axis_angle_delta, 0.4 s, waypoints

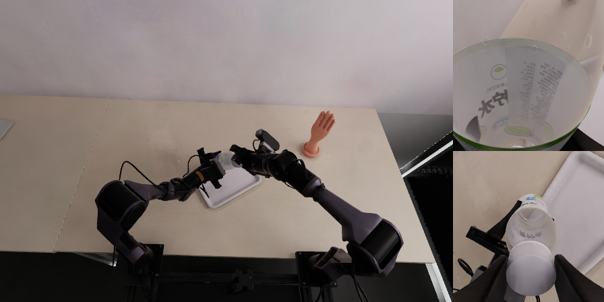R 290 -13 245, 44 48 -76, -23 -76 -61, 39. L 354 54 128, 75 -55 -35, -63 -46 -62, 59. Camera -113 28 951, 53 1 -85, 6 -100 3

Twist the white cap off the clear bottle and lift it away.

right position: 0.0 -0.2 0.0; rotation: -0.45 -0.48 0.75 59.2; gripper: 2.8
left position: 0.0 0.1 0.1; rotation: -0.62 0.27 0.74 0.5; gripper: 5.3
